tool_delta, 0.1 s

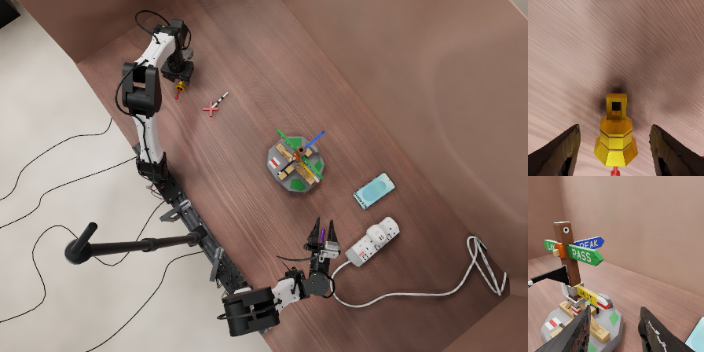R 182 1187 34, 14 -4 99, 99 8 -13, 33. L -307 1377 559, -5 98 -21, 97 0 -24, 52. Camera 1406, 0 99 15, 100 0 0

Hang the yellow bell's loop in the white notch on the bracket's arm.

R500500500500500500501 L500500507500500500501
